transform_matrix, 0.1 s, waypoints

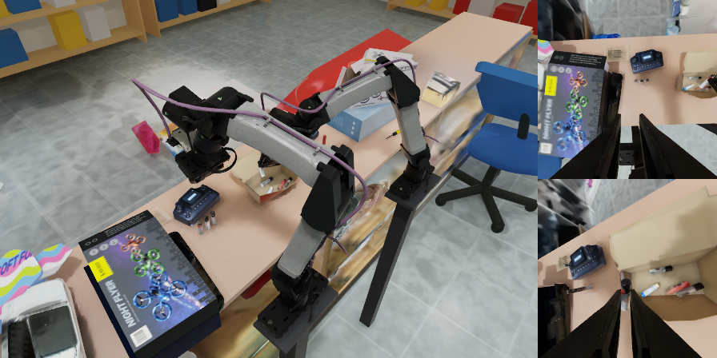R 331 72 132, 56 21 -80, -20 -90 -38, 11. L 273 352 294, 44 -1 -90, -2 -100 0, 23. Camera -289 714 857, 51 -55 -66, -73 -68 0
right matrix: 0.803 -0.202 0.560 0.331 -0.372 -0.904 0.208 0.072 0.465 -0.376 -0.802 0.132; gripper: 0.011
left matrix: 0.898 -0.025 0.438 0.273 -0.022 -1.000 -0.010 0.352 0.438 -0.001 -0.899 0.294; gripper: 0.023

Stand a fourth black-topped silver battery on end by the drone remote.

right matrix: 0.536 0.170 0.827 0.340 -0.132 -0.950 0.281 0.157 0.834 -0.260 -0.487 0.141; gripper: 0.000
left matrix: 0.900 -0.025 0.435 0.273 -0.022 -1.000 -0.011 0.352 0.435 0.001 -0.900 0.294
